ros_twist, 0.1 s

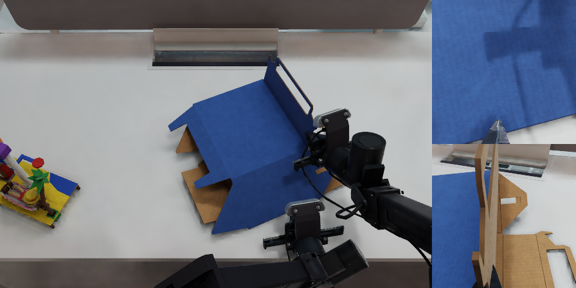R 494 -190 117, 83 40 -39, 41 -91 -8, 2. L 354 -155 17, 92 15 -37, 17 -99 1, 0. Camera -3 10 867, 53 1 -85, 1 -100 -1

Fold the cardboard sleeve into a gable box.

right_twist: {linear: {x: -0.068, y: -0.021, z: 0.055}, angular: {x: 0.00, y: 0.00, z: 0.00}}
right_gripper: {position: 0.000}
left_twist: {linear: {x: 0.000, y: 0.000, z: 0.000}, angular: {x: 0.00, y: 0.00, z: 0.00}}
left_gripper: {position: 0.000}
